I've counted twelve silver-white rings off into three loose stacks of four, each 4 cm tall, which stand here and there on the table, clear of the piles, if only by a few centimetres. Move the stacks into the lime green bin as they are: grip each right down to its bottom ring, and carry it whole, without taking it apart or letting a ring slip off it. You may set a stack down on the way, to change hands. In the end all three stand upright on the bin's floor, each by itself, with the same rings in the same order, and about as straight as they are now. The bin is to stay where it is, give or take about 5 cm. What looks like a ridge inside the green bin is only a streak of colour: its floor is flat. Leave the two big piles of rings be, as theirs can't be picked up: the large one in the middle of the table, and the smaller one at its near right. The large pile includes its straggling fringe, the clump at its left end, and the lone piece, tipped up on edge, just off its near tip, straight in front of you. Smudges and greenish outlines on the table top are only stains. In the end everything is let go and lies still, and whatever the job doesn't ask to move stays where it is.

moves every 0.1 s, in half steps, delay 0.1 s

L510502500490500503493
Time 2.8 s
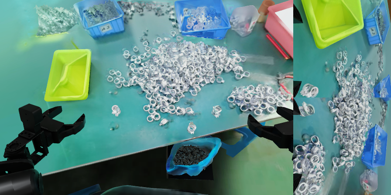C564 R586643305482556581597498523094e581635183 L421646312526556579595502468095e417637190

L520504500482500507493
L534496508477502511488
L538504506484510508491
L527492507489506505494
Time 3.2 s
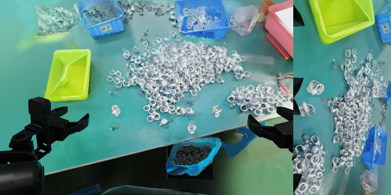C564 R586643305482556581597498523094e581635183 L425648311523567570594502467086e409636200

L510498503484496505500e374424554
L513500502470492510493e346396605
L524492498458492516493e314344639
L539482491453490517488e306308656
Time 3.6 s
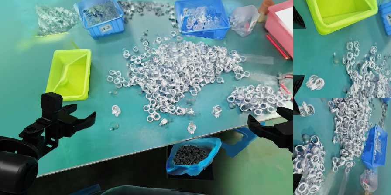C564 R586643305482556581597498523094e581635183 L431652314525571566593502463079e401632207

L545476483445484517491e321288674
L539482474448464514488e356316655
L522498467446440513491e399356634
L501520461446426513488e440398609
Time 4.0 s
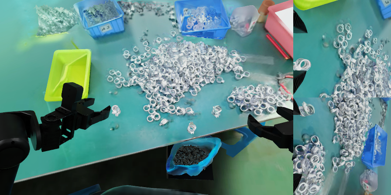C564 R586643305482556581597498523094e581635183 L447649318528573563590502457066e387621221

L488540459448424514491e472438586
L485548459455432514494e494470565
L488540466471458513500e498478540
L511522485489484505493
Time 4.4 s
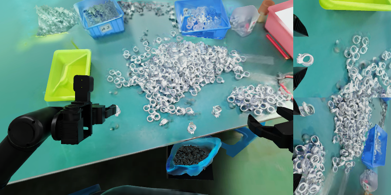C564 R586643305482556581597498523094e581635183 L449652314504585552600499493056e382613234

L516508499500488500493
L523506499501490498495e505500514
L517506497498492499500e497486518
L512502501500494500500
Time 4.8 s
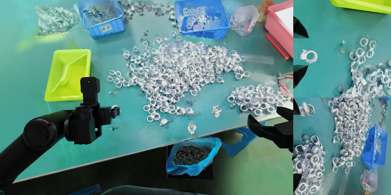C564 R586643305482556581597498523094e581635183 L451654313499587550600500502050e384613237

L512504501500494500500
L514504501500494500500
L513504499500492500500e493478522
L507500500
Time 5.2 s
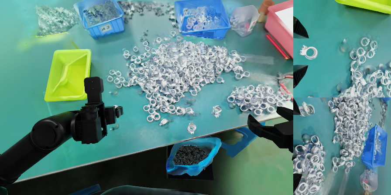C564 R586643305482556581597498523094e581635183 L454655313497587549600499507050e385613239

hold
hold
hold
hold
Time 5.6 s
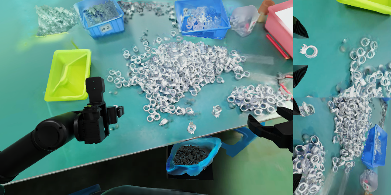C564 R586643305482556581597498523094e581635183 L454655313496587549600500509050e384610242

L499502504500514500500
L500504510500528500500
L493504517502530501500
L493502517502530501500e478458506
L493502517502532501500e482462507
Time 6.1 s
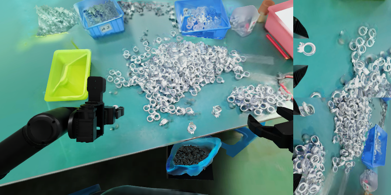C564 R586643305482556581597498523094e581635183 L455656314505587549600499492050e381606242

L494504515502532501500
L495532514500516500500
L497558515
L505564504
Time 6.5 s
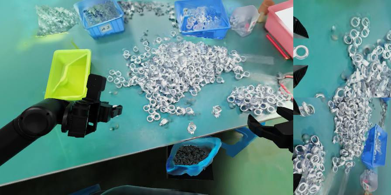C564 R586643305482556581597498523094e581635183 L454658318514586549596500472050e379601243

L504548498
L503536500
L502526497
L504520495
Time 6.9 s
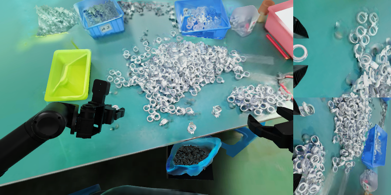C564 R586643305482556581597498523094e581635183 L454669319514586549596500472050e381605242

L501510498500500500460
L502506497499500502460
L502502497498500499460
L502504497498502499471
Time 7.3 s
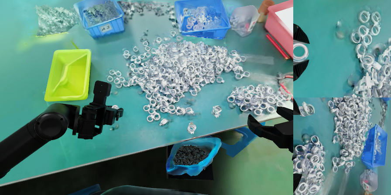C564 R586643305482556581597498523094e581635183 L455671319514586549596500473030e381606242

L500502497500500500471
L498502499500500500471
L498490499
L498476499
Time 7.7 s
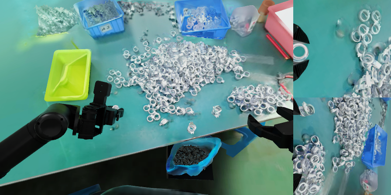C564 R586643305482556581597498523094e581635183 L455671319514586549596500472030e381606242

L495446506
L491422516
L472406539503502500490
L457402552
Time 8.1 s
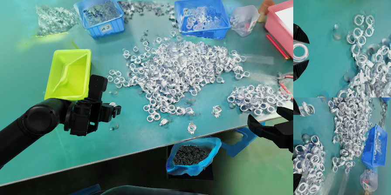C564 R586643305482556581597498523094e581635183 L453660319515587546596499471030e380602243

L466436542e498480513
L489476519
hold
hold
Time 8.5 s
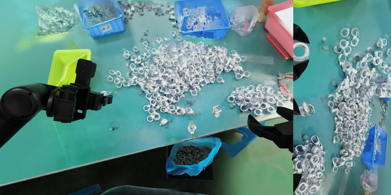C564 R586643305482556581597498523094e581635183 L448650325514587548596500471030e379598246

hold
L491498513
L478496526
L461490543
L453488550502500501490
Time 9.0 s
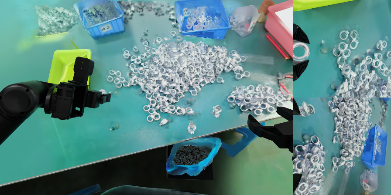C564 R586643305482556581597498523094e581635183 L445650328515587547596499471030e379597247

L448488554
L450490555
L450492555
L450494555
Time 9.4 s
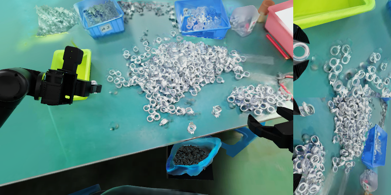C564 R586643305482556581597498523094e581635183 L435649339515587547596500470030e380595250

L451494553
L451494553
L451494553
L451496553
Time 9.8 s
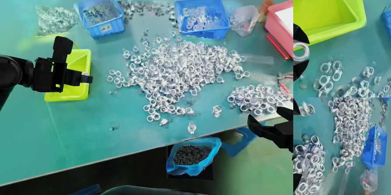C564 R586643305482556581597498523094e581635183 L425649349515587548596500471030e382594254

L452496552
L453496550e505472524
L451496551e507468525
L445498551
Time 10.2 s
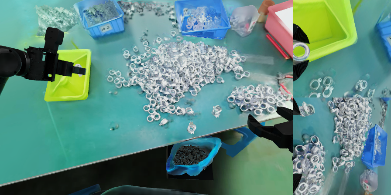C564 R586643305482556581597498523094e581635183 L415649360515587547596499470030e384590259

L451504551
L455514549
L459532542
L465544534
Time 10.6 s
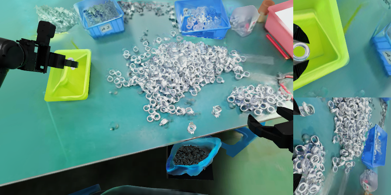C564 R586643305482556581597498523094e581635183 L405651370515587548596500471030e387587264

L479554519
L487550511
L495546504
L497528500
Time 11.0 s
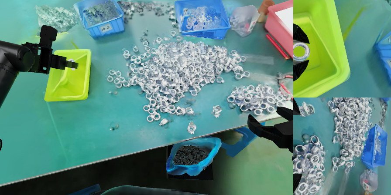C564 R586643305482556581597498523094e581635183 L401659375515586548596500471030e391589267

L498522499
L500524500
L500528497
L500522497
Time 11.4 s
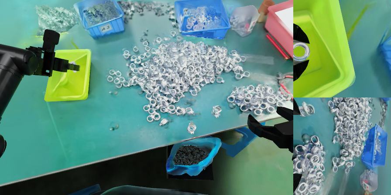C564 R586643305482556581597498523094e581635183 L400665375514586548596500471030e392591268

L501516498
L501516498
L501516498
L500516497
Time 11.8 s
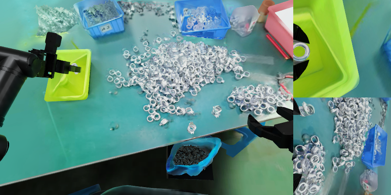C564 R586643305482556581597498523094e581635183 L400668375514586548596500471030e393592268

L501514498
L501508498
L501504498
hold
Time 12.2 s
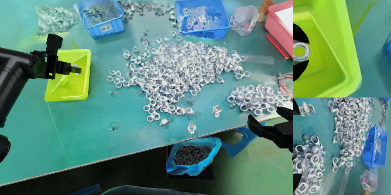C564 R586643305482556581597498523094e581635183 L400670375514586548596500471030e393593268

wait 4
L500502500500502500514
L500502500500502500513
L500502497500500500511
L499496502500500500505
L498480503
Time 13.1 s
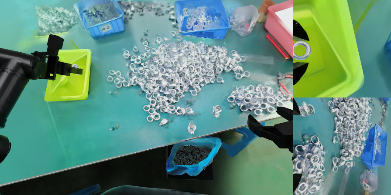C564 R586643305482556581597498523094e581635183 L401671374515587548595500470041e393593268

L498466503
L500444503
L498426503
L509410502503500500507
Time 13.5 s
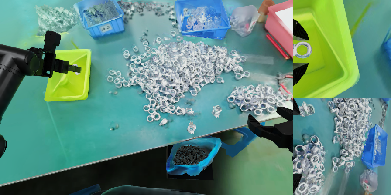C564 R586643305482556581597498523094e581635183 L401664374515587546595500470042e392590268

L519404494503500500507
L533424485503500500505
L544444478
L552472469
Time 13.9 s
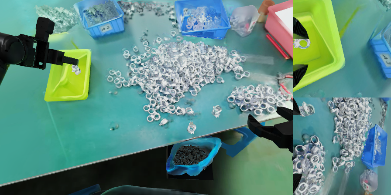C564 R586643305482556581597498523094e581635183 L406648371514587547596500471048e389586266

L553486465
L556496461
L554498463500498500500
L554500463
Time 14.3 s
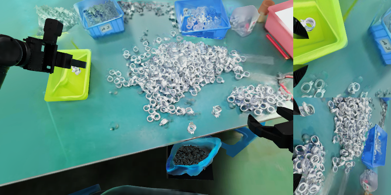C564 R586643305482556581597498523094e581635183 L417645364514587548596500472048e387589263

L559500464
L559502464
L559502464e494504491
L559500464500500500500e492500491
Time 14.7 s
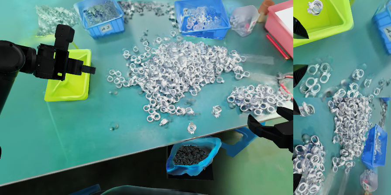C564 R586643305482556581597498523094e581635183 L427645357513587547596500472048e388594262

L552500463
L557500463500498500500
L558504461
L558504461
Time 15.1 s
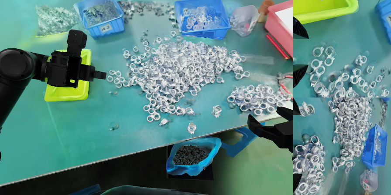C564 R586643305482556581597498523094e581635183 L441645348513587548597500474048e387596260

L560502462
L561504461
L561504461
L560502459498500499500
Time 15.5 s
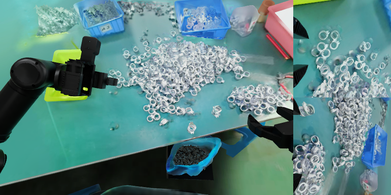C564 R586643305482556581597498523094e581635183 L452645341513587548597500474048e388599260

L561502461
L561502461
L562502459e513502512
L561502461497500500500e511496515
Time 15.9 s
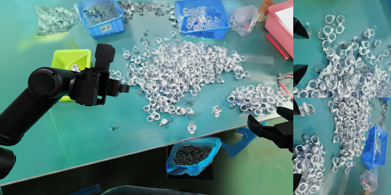C564 R586643305482556581597498523094e581635183 L464645333513587547597500475048e392602261

L558498461
L560496462
L561498461
L560502459500500500500e520496520
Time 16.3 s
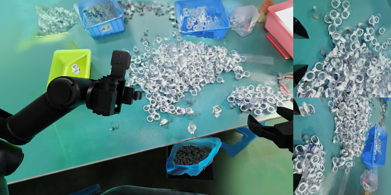C564 R586643305482556581597498523094e581635183 L475645326512588547597500475048e395604264

L560502459e521490525
L559496464502500501500
L560498462
L557498463
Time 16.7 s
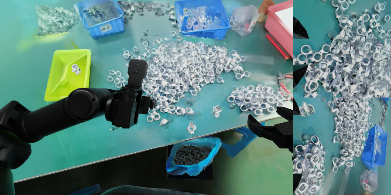C564 R586643305482556581597498523094e581635183 L487646318511588546597500477048e400603269

L556498464
L557498463500500500500e540446547
L556498461e547444547
L556496464
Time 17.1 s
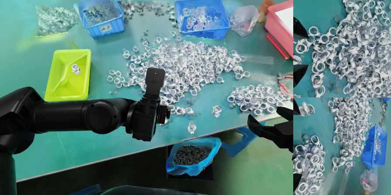C564 R586643305482556581597498523094e581635183 L501646309511588546597499478048e409594278

L556498464
L557500463500500503500e569448538
L556500464e574444537
L554506467
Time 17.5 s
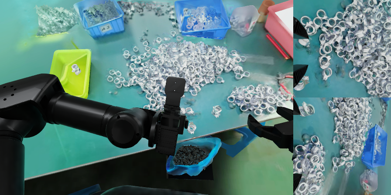C564 R586643305482556581597498523094e581635183 L513646301511588545598500478048e421586286

L552514466500500500500
L545524469e566484511
L537524477e557482510
L526522485
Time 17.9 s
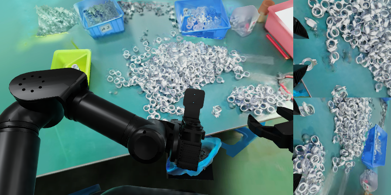C564 R586643305482556581597498523094e581635183 L523649295511589545598499478048e434583289

L515512493
L512512494e528476503
L513514492e534470505
L511510495503498500500
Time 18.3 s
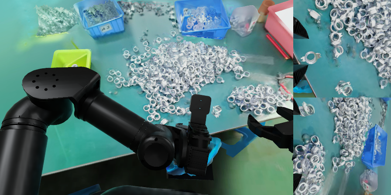C564 R586643305482556581597498523094e581635183 L527652292511589545598499478048e441581290

L510510497
L508510496e523482502
L506510495e524476501
L506504499
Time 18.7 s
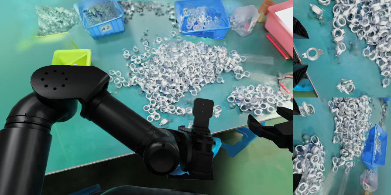C564 R586643305482556581597498523094e581635183 L529655290511589545598499479048e446578290

L508506496
L507506498
L504504498
Le507490500
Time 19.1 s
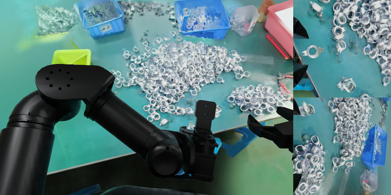C564 R586643305482556581597498523094e581635183 L530656290510588546598500479048e449577290

Le507488500
hold
hold
hold
